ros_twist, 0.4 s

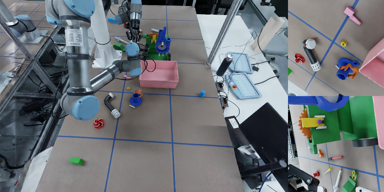R 296 -192 305, -6 82 -57, -16 -57 -81, 65. L 290 -171 309, -2 -74 -67, 83 36 -43, 27. Camera 420 -1132 1012, -3 57 -82, 100 5 0

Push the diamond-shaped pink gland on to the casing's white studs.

right_twist: {linear: {x: 0.003, y: -0.021, z: 0.034}, angular: {x: 0.00, y: 0.00, z: 0.00}}
right_gripper: {position: 0.065}
left_twist: {linear: {x: 0.000, y: 0.000, z: 0.000}, angular: {x: 0.00, y: 0.00, z: 0.00}}
left_gripper: {position: 0.000}
